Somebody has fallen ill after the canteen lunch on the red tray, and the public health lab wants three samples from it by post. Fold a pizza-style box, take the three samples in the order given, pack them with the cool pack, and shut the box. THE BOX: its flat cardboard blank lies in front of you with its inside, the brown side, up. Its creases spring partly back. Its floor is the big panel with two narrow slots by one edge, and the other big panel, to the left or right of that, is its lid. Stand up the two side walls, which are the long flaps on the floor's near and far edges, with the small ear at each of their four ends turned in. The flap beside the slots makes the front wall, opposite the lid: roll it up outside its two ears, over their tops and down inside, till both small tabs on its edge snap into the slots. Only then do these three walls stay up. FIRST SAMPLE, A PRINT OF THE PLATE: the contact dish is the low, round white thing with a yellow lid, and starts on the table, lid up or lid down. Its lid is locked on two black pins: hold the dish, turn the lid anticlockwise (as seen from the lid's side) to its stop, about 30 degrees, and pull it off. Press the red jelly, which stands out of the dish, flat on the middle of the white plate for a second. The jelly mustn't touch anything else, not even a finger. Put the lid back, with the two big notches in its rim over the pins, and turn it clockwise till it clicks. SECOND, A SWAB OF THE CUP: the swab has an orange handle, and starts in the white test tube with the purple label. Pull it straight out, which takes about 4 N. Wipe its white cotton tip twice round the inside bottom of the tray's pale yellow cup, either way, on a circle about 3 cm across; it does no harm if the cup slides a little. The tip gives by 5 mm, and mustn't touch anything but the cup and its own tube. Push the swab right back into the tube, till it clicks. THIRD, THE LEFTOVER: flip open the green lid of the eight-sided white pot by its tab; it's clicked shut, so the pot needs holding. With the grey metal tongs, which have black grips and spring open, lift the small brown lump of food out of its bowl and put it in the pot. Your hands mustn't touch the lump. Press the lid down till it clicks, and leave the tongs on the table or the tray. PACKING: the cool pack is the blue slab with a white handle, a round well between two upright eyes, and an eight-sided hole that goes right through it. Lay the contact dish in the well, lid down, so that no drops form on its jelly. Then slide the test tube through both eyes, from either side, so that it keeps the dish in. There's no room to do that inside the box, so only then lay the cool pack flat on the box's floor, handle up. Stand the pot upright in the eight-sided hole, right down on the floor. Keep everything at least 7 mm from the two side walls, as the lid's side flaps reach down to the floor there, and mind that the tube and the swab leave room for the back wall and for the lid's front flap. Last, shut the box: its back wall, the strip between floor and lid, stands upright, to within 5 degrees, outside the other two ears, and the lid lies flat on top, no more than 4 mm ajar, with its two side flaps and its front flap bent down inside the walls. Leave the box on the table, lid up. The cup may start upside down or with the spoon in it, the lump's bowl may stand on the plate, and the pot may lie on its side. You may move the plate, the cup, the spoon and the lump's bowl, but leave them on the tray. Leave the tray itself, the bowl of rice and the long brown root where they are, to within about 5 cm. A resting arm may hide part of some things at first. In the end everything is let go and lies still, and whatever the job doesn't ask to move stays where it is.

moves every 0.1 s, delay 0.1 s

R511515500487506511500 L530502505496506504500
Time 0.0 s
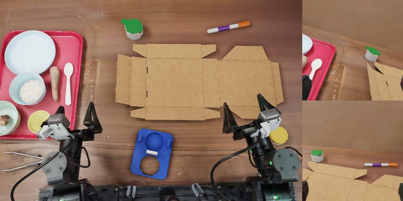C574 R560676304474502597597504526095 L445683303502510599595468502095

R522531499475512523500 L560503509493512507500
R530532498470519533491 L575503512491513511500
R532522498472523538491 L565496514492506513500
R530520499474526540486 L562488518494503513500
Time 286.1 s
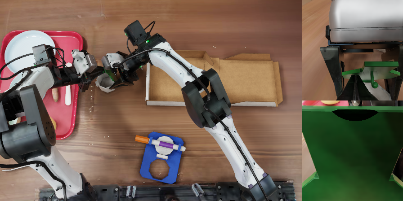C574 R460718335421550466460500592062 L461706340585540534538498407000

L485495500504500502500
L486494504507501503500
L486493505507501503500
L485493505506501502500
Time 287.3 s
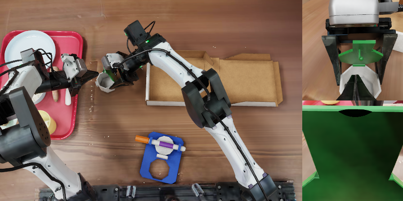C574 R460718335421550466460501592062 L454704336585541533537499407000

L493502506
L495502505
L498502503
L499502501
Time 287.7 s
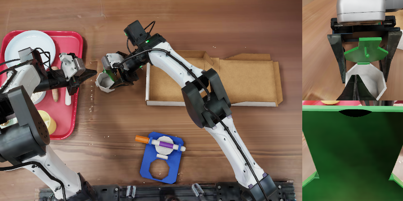C574 R460718335421550466460500592062 L453704337585541535537501407000

hold
hold
hold
hold
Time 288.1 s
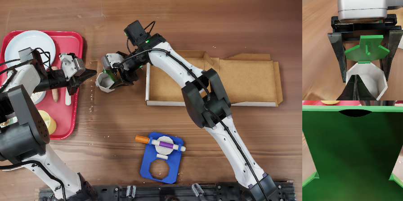C574 R460718335421550466460500592062 L453705337585541534537501407000

hold
L482489491498500500500
L464479481497499500500
R500500500501500500524 L461476481492496507500
R500500500501500500524 L470480483486496513500
R513483504500500500514 L483482479476493515500
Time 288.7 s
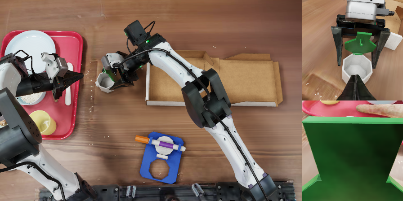C574 R460718335420550466460500592077 L443698331584542533542486410000

R526465509 L486477477472489517500
R534447516 L486477475470484517500
R536432525507500505500 L483481473468480517500
R533436514507499502500 L482487471468476517500
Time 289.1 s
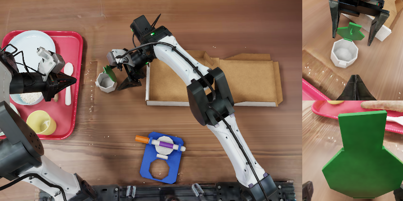C574 R468712336423552463462509592084 L440692325575560526552469420000

R529447499505499498500 L480490470468473517500
R522469482502500491500 L480493468469471517500
R519485472500502485500 L480496465470469517500
R520498463496505480500 L481501463471468517500
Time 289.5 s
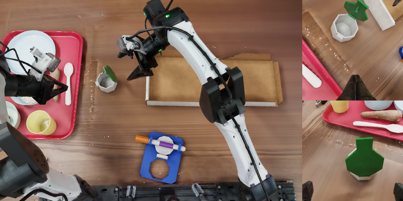C574 R477698337425556465464510593084 L435688317560577522573459446000

R519506459494508477500 L482504460471466517500
R518509456494510475500 L481506459473465517514
R519508457494511474500 L480506459475463518506
R521508458495513474488 L479505458477462519505
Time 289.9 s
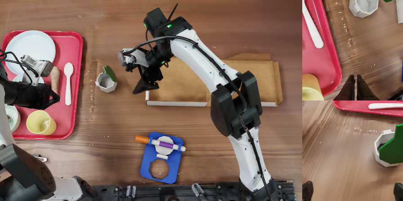C574 R483698324436569466473521594084 L430687308541590517591462481006

R522508458496514474488 L479505459479462520500
R524509457497514474483 L478505459481461522509
R524510456499514474489 L478506458483461523507
R525510455501513474484 L478507458485461524510
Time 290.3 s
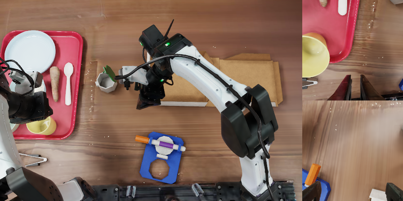C574 R488699310451581470490529595065 L425687298521597510595478520012

R527511453502513473489 L476508460488461525507
R529511452505512473484 L476511463491461527510
R530512452508511473489 L477513465493462529507
R532512451512510474485 L479516466497463530510
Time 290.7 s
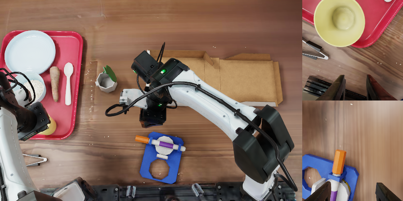C574 R494701294470592475505528596044 L420690287498600502584500554024

R533512452514510475490 L478519467500463531507
R534512453517511477486 L479522468504464532510
R534512455520512479491 L479525470506464532507
R527509473516511485500 L481526472510465532510
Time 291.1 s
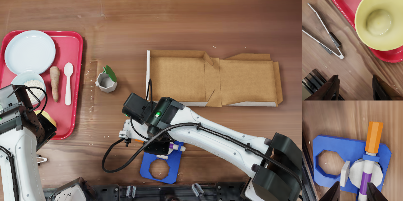C574 R501703275491599488514514598025 L416697280472596499560518578037

R519506493512510491500 L481527473512465531507
R514505506507508495500 L482525473516466531510
R512505505505504496500 L482524474518466530507
R511504503503502497500 L482522474520467530506
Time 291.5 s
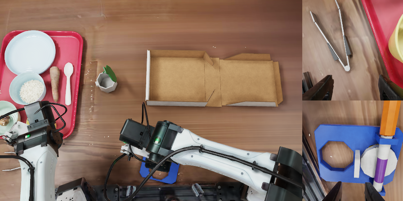C574 R504704270498600497522503598023 L413708275449586500529517594050

R510504502503501497500 L482521475521468529500
R508503502502501498500 L486511479515476523500
R505502501 L489502482509484516500
R502501500 L491496489505490512500
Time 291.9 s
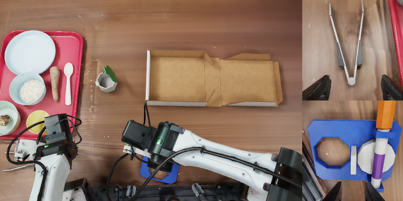C574 R506705270500600499523501597023 L410716270434575498502504600054

L493496492503494509500
L494497492502496508500
L495497493501498508500
L496497494500498506500
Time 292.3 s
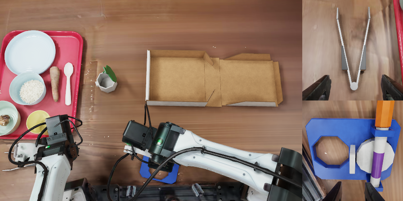C574 R507705270500600500524500597023 L409716269431572497496501600054

L497497497500499505500
L498498498
hold
hold
